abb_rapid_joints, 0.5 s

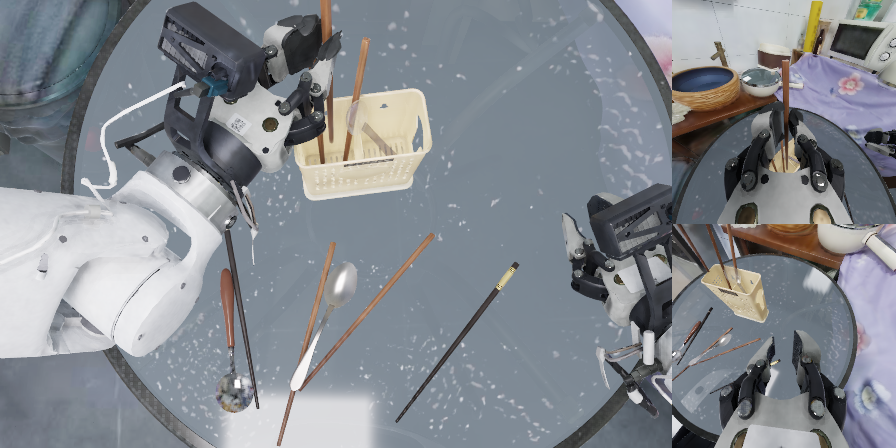R joints -13 -9 -16 -129 -18 21 2, 409 -187 214, 75 47 -47, 53 -85 0, 24. L joints -27 -51 53 -121 -31 27 54, 494 68 361, 85 -53 -3, -52 -84 10, 6. Camera 212 30 943, 22 2 -97, 10 -100 0
T_ROB_R: MoveAbsJ [-13.1,-8.7,-15.8,-128.9,-18.5,21.1,1.9], vmax, fine, tool0;
T_ROB_R: g_MoveTo 24.4;
T_ROB_L: MoveAbsJ [-27.5,-51.1,52.9,-120.5,-30.9,26.8,54.1], vmax, fine, tool0;
T_ROB_L: g_MoveTo 6.3;

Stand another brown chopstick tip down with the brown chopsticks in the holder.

T_ROB_R: g_MoveTo 24.0;
T_ROB_L: MoveAbsJ [-14.5,-55.1,52.2,-111.7,-27.2,25.8,60.7], vmax, fine, tool0;
T_ROB_L: g_MoveTo 0.0;
